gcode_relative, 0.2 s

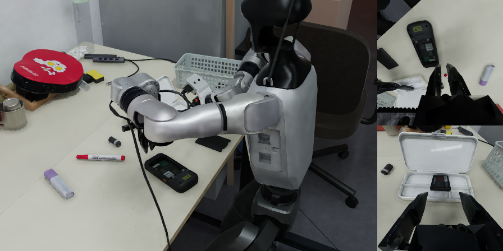R 290 -109 57, 81 -15 -56, -16 -99 3, 62. L 258 156 112, -1 0 -100, 47 88 0, 11. Camera -245 934 828, 37 -73 -58, -89 -45 0

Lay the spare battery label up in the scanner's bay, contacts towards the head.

T1 G91 G1 X0.0 Y2.8 Z-3.0 A-0.2 B-0.4 C-0.1 S62.6
T2 G91 G1 X0.0 Y0.0 Z0.0 A0.0 B0.0 C0.0 S10.5
